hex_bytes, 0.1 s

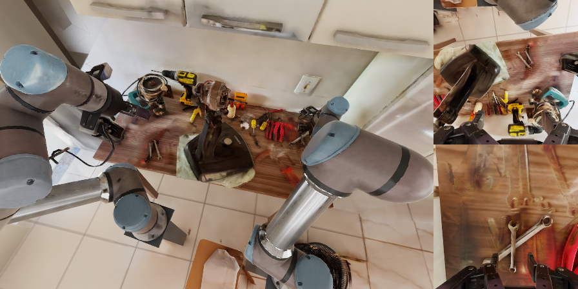R 498 855 588, 4 97 25, -99 0 13, 47. L -253 475 400, 16 88 45, -94 0 33, 88. Camera 911, 1 86 51, 100 -1 0

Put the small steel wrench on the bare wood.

80C7FF82C7F38057FF84E800800800800800800000
